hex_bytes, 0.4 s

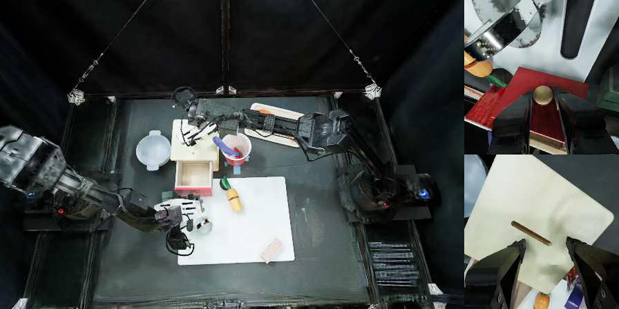R -93 797 416, -13 98 18, 82 1 57, 50. L -111 862 227, 33 83 45, -93 37 0, 25. Camera 919, 1 91 41, 100 -1 0

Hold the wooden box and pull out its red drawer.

7FF8008008008008004697E88078047F77F480547A
